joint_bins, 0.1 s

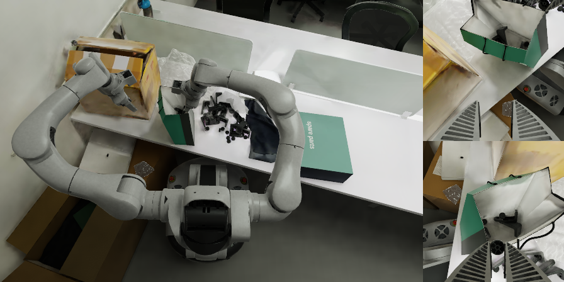R joints 26 -12 -98 -85 78 -69 22, 544 114 256, 23 25 -94, 97 -18 19, 20. L joints -70 68 144 -109 -49 61 -59, 502 357 318, 24 -13 -96, -80 -59 -12, 47. Camera -199 -8 1294, 47 0 -88, 2 -100 2

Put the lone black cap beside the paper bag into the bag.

132 132 121 132 134 134 127 0 128 128 128 128 128 128 128 103
